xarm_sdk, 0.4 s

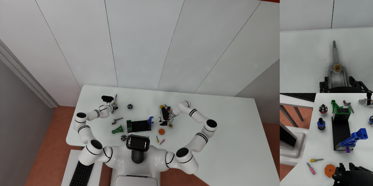R 335 -162 137, -6 35 -94, 98 18 1, 20. L 487 266 34, 51 -3 -86, -6 -100 0, 61. Camera -161 6 1423, 51 2 -86, 8 -100 3
right.set_servo_cartesian([335.0, -162.3, 136.8, 179.4, -20.7, 100.8])
right.set_gripper_position(280)
left.set_servo_cartesian([487.2, 266.0, 34.3, -179.9, -30.4, -3.5])
left.set_gripper_position(830)

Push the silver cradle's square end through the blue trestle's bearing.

right.set_servo_cartesian([335.1, -162.2, 136.9, 179.4, -20.7, 100.8])
right.set_gripper_position(277)
left.set_servo_cartesian([493.2, 263.9, 22.9, -180.1, -30.3, -3.4])
left.set_gripper_position(849)
